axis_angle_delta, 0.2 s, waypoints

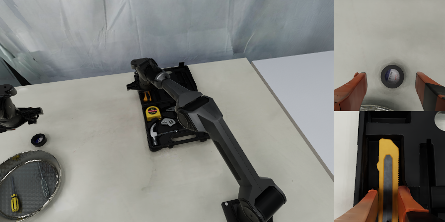R 576 -77 30, 43 2 -90, 5 -100 0, 22. L 415 358 121, 42 9 -90, 19 -98 -1, 61. Camera -92 -15 717, 60 -15 -78, -21 -98 2

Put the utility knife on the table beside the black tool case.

right position: 0.2 0.2 3.3; rotation: 0.40 -0.92 -0.02 2.9; gripper: 0.0
left position: 0.0 0.0 0.0; rotation: -0.73 -0.66 0.17 0.1; gripper: 6.2
